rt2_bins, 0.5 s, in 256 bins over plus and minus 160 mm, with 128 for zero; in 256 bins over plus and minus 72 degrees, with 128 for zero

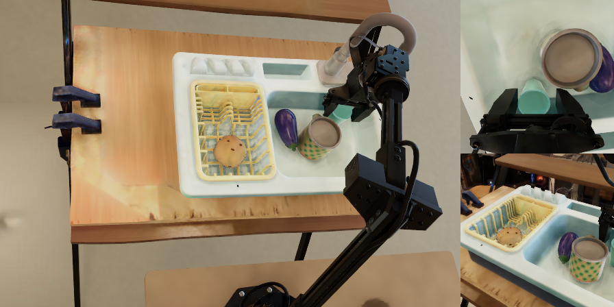R 345 -189 85, -3 2 -100, 19 98 1, 49. Camera 11 253 757, 35 -29 -89, -15 -96 25

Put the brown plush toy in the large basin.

0 111 189 136 128 128 75 0
